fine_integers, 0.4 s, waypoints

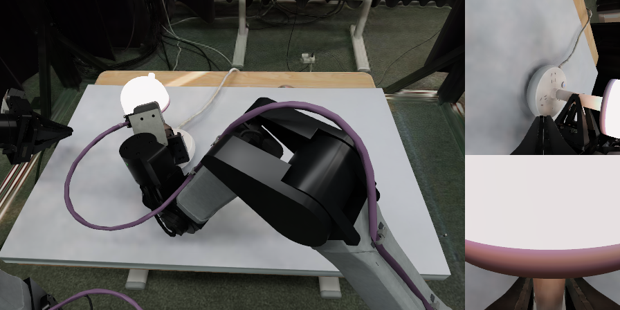R 394 178 97, 96 25 -13, 26 -96 13, 22. L 347 339 130, 57 -58 -58, 36 -46 81, 0. Camera -65 -13 565, 64 6 -77, 5 -100 -3
39387,17789,9714,-22584,-4358,-20191,2225,34735,33934,13006,20915,7709,4662,0

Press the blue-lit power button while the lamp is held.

39995,18439,10235,-22406,-2197,-20990,0,34955,34098,13156,20899,7717,4758,0
